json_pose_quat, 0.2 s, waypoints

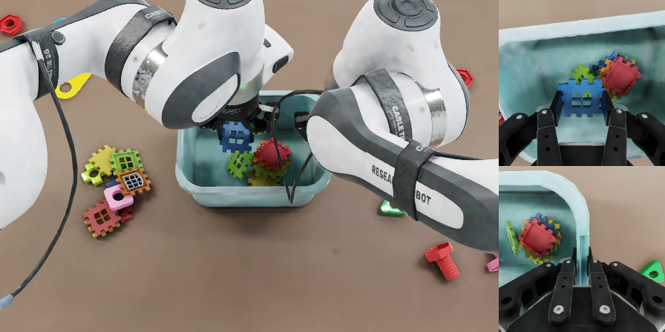R 507 -110 100, -1 12 -99, 6 -99 -12, 14. L 507 37 117, -1 -2 -100, -4 -100 3, 50. Camera 150 0 856, 38 2 -93, 6 -100 1
{"right": {"position": [0.507, -0.110, 0.100], "rotation": [0.059, -0.998, -0.030, 0.005], "gripper": 0.014}, "left": {"position": [0.507, 0.037, 0.117], "rotation": [0.012, 1.000, -0.022, -0.005], "gripper": 0.050}}

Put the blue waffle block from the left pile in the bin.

{"right": {"gripper": 0.000}, "left": {"position": [0.520, 0.038, 0.085], "rotation": [0.000, 1.000, -0.025, 0.000], "gripper": 0.040}}
